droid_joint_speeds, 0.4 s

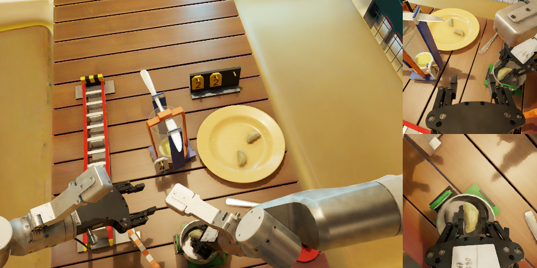R joints 61 29 -90 -125 115 41 -67, 288 48 70, 31 36 -88, 76 -65 0, 22. L joints 13 74 4 -118 -49 14 -45, 348 150 173, 29 -83 -47, -94 -33 -1, 45. Camera 113 78 809, 49 -9 -87, -18 -98 0

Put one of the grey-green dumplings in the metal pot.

[0.02, 0.00, 0.02, 0.00, 0.03, 0.03, 0.02, 0.46, 0.00, 0.00, 0.00, 0.00, 0.00, 0.00, 0.00, 0.33]
